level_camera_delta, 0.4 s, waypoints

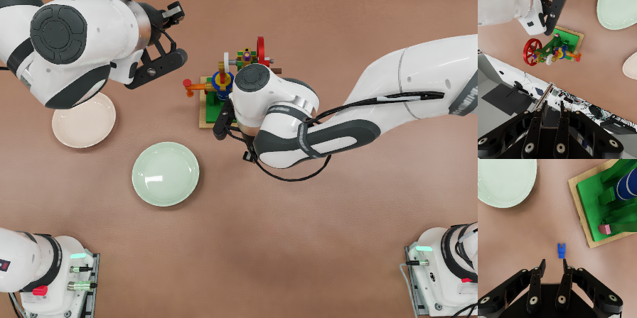R 35 955 356, 5 100 -6, 35 3 94, 44. L -160 609 512, 17 73 66, -90 39 -20, 31. Camera 1039, -2 94 33, 100 2 0

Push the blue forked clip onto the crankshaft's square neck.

R517518513501501494499 L500500500500500500501
